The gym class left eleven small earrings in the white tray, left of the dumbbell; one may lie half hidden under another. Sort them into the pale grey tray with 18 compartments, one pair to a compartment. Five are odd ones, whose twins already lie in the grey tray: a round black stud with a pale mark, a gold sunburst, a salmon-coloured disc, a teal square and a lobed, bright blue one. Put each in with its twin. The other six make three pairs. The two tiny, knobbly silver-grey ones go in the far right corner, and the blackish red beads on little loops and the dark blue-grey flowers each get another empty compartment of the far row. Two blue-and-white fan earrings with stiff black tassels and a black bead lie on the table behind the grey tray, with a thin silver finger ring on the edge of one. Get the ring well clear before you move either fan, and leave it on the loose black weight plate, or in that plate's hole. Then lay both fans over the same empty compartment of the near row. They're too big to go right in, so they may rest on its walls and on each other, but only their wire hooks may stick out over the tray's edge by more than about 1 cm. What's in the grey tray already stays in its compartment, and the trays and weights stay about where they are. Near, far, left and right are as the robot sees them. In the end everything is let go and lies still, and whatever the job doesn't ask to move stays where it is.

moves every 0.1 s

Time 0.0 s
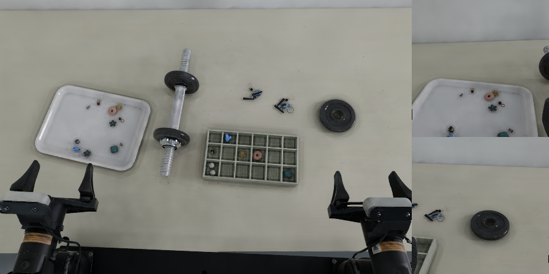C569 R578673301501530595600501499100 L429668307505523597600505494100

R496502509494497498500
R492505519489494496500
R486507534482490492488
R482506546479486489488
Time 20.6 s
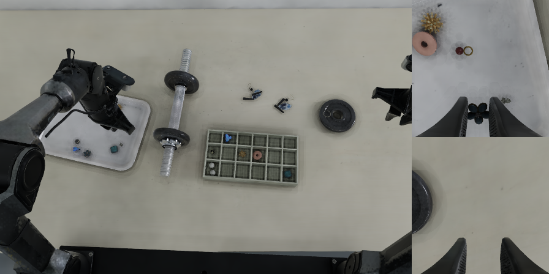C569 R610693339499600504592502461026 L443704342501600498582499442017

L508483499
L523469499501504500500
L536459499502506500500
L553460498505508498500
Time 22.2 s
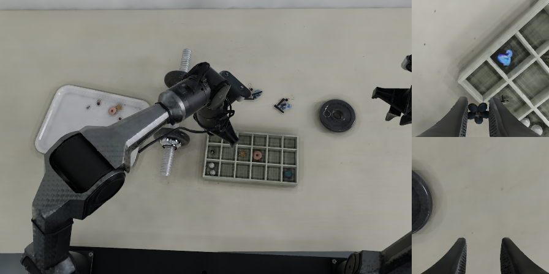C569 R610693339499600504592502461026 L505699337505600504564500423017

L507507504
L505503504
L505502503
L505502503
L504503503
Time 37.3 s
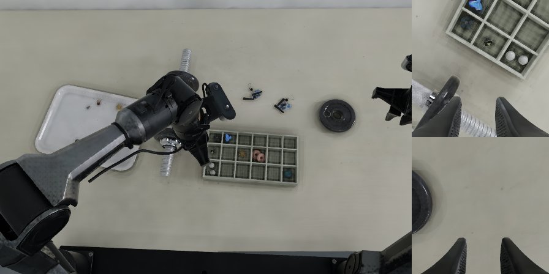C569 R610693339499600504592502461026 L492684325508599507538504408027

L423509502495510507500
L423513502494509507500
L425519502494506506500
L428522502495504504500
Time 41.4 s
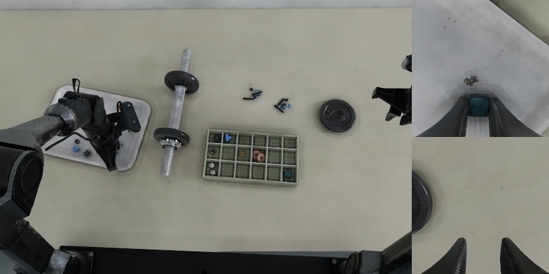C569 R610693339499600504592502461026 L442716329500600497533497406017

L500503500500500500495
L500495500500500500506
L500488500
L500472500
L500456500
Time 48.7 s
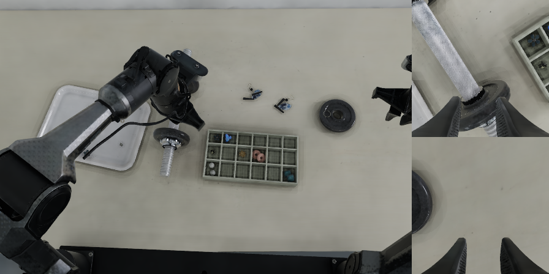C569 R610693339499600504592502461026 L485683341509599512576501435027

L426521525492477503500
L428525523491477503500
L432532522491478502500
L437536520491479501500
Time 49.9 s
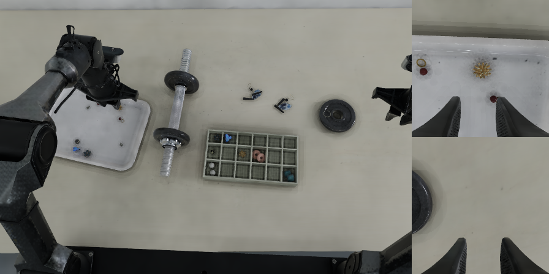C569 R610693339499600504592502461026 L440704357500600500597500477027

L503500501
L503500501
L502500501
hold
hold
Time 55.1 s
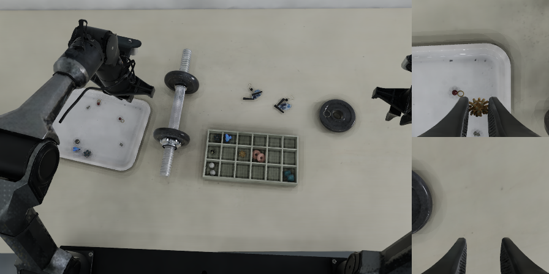C569 R610693339499600504592502461026 L455691355503600507594499466015

L570480467503518498500
L572486466503518498500
L573493465502518498500
L572497466501518499500
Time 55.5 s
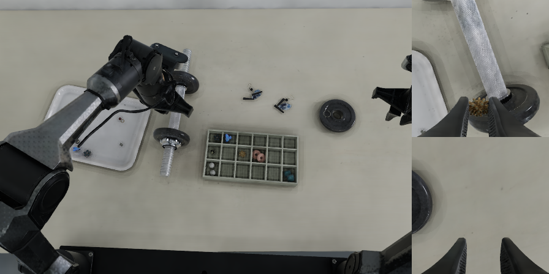C569 R610693339499600504592502461026 L480685344508599510585499447015

L572503466501517499500
L573507468501517499500
L573516468500516500500
L573522469499515500500
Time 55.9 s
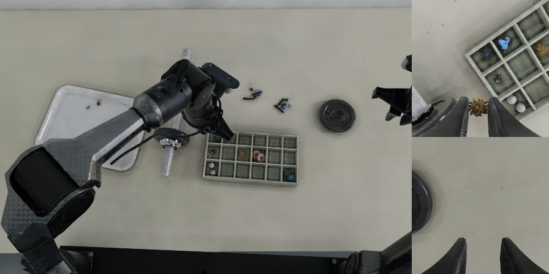C569 R610693339499600504592502461026 L504687333510599509573499432015

L567531471498513501500
L562538473497512502500
L545543480497509503500
L532544486497506503500
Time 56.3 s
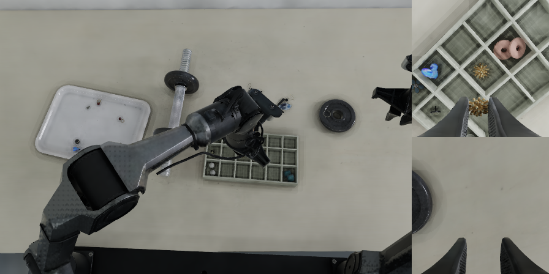C569 R610693339499600504592502461026 L522698325508600505564498423015

L517537492498503502500
L510529497
L507520499
L505517498
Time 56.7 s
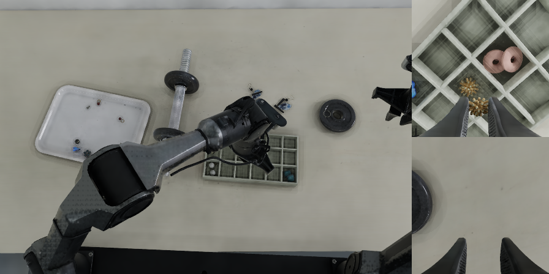C569 R610693339499600504592502461026 L524706324507600504563498422015

L503514497
L502511497
L502508496
L502507497
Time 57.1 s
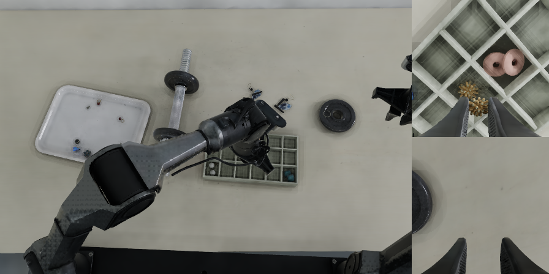C569 R610693339499600504592502461026 L524707324508600504563498422015

L502507497500500500514
L502507497500500500506
L502507497
L501505498
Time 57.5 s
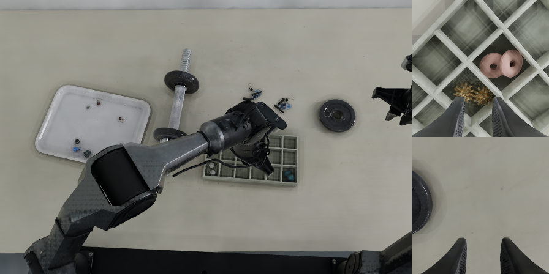C569 R610693339499600504592502461026 L525709323508600504563498422022

L500502499
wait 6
L500489500
L500480500
L488463501501500499500
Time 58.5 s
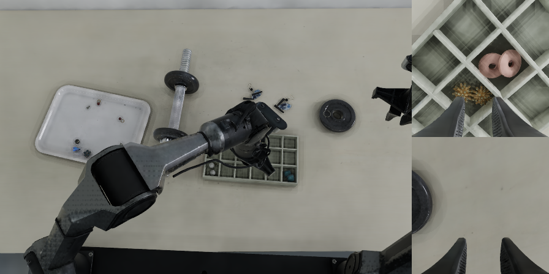C569 R610693339499600504592502461026 L525707323508600504563498422022

L475449502502499498500
L453449505501496499500
L434457508500494501500
L421471509498492503500
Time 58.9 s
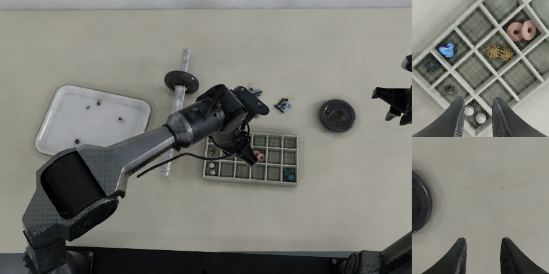C569 R610693339499600504592502461026 L511691325510599507567498426022

L417480507497491504500
L416488506497490504500
L416493506496489504500
L416498506496487504500
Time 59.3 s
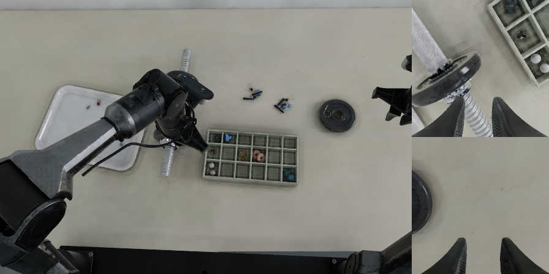C569 R610693339499600504592502461026 L483687329505600505576500436022

L416502506496486503500
L417506505496484502500
L418509505497483502500
L420514505497481501500
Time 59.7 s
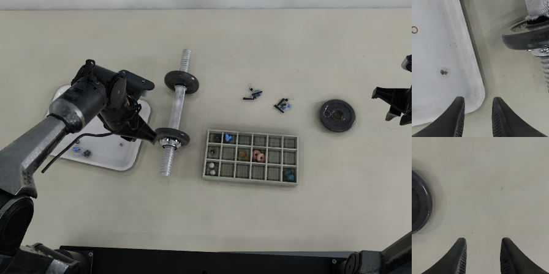C569 R610693339499600504592502461026 L454690331500600500588500452022

L422517507498480500500
L426521507499479499500
L430524507499480499500
L441526506499483499500
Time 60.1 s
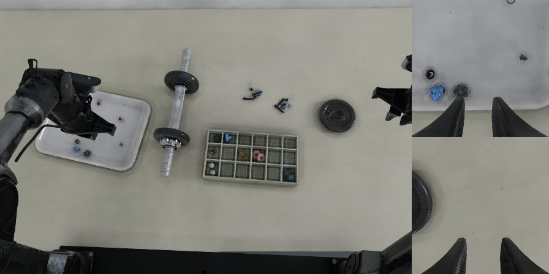C569 R610693339499600504592502461026 L429696334500600499597500475022

L452527504498486499500
L466522503499490499500
L477517502499493499500
L488510501499496499500
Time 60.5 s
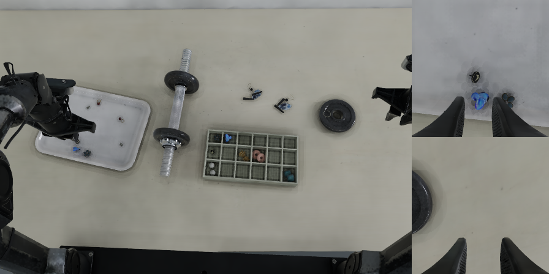C569 R610693339499600504592502461026 L417703335500600499599500487022

L495505500
L499503499
hold
hold
hold
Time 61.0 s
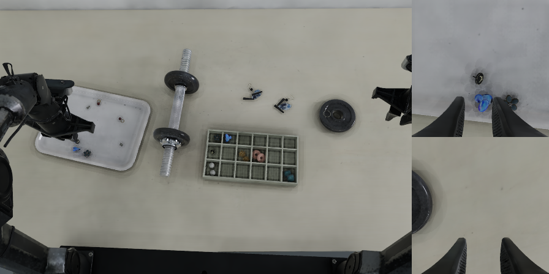C569 R610693339499600504592502461026 L417704335500600498599500488022

hold
hold
hold
hold
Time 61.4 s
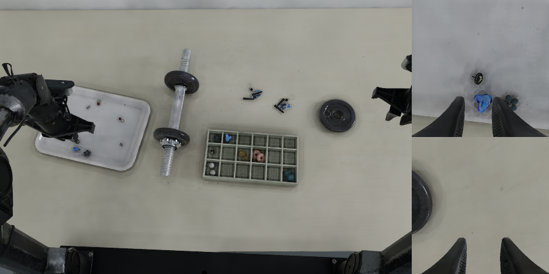C569 R610693339499600504592502461026 L417704335501600498599499488022

hold
L500510502
L499519504
L499526503
L500528502
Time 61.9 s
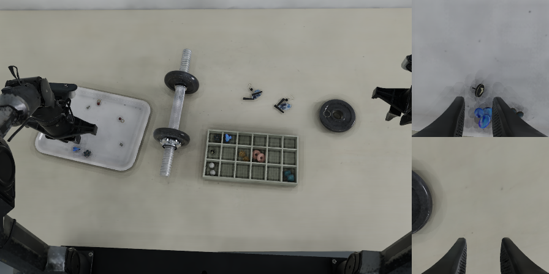C569 R610693339499600504592502461026 L416710335501600497599499488022

L500524501
L500519501
L500512501
L500507500
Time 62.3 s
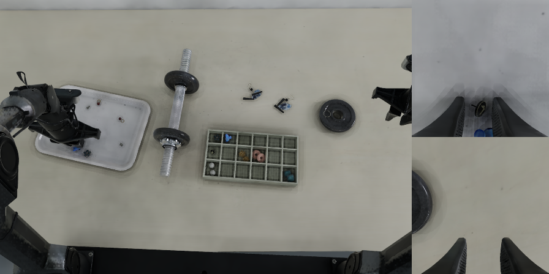C569 R610693339499600504592502461026 L416716335501600497599499488022

L500504500
L500504500
L500504500
L500504500
L500504500501500500495
L500503500501500500495
L500503500501500500492
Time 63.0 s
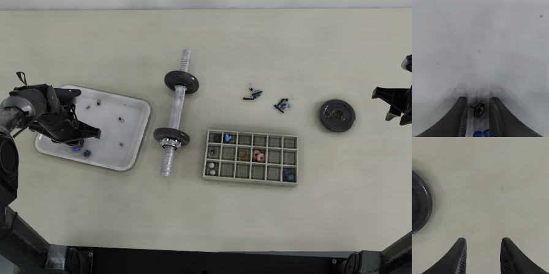C569 R610693339499600504592502461026 L417716336501600498599499488017

L500504499500500500493
L499504498499501500494
L499503497499501500495
L499503497499501500495
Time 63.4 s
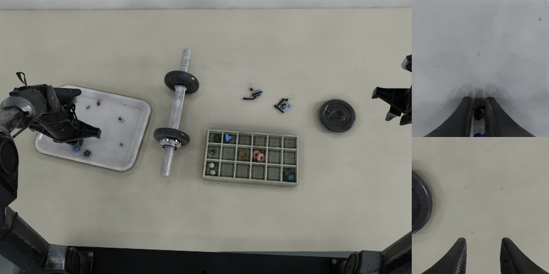C569 R610693339499600504592502461026 L417716336501600499599499488011

L499503498499500500495
L499503498499500500506
L499496497
L499488498
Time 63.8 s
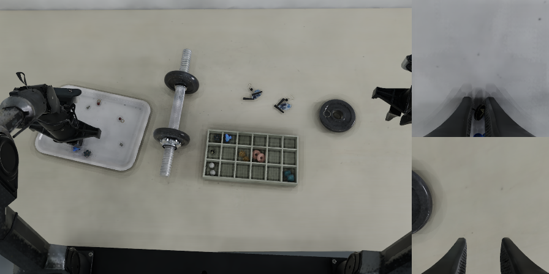C569 R610693339499600504592502461026 L417716336501600499599499488011

L499472498
L500457498
L500461501
L500473503
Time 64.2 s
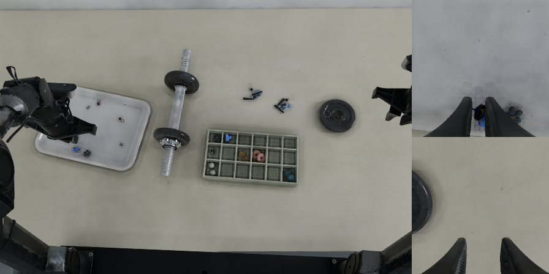C569 R610693339499600504592502461026 L416708335502600498599498488011

L500485502
L500488502
L500489503
L500489503
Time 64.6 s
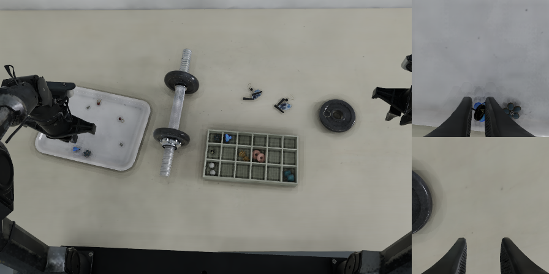C569 R610693339499600504592502461026 L416707335502600498599498488011

L500491503
L500494502
L500497501
hold
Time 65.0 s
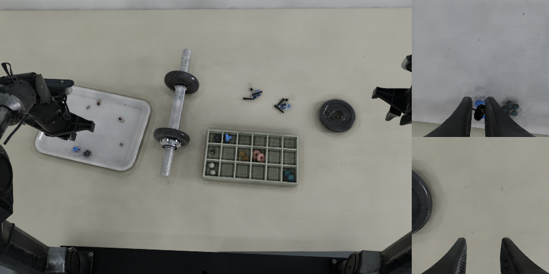C569 R610693339499600504592502461026 L416705336502600498599498488011

hold
hold
L505491500
L510482499500502500500
L526470497500505500500
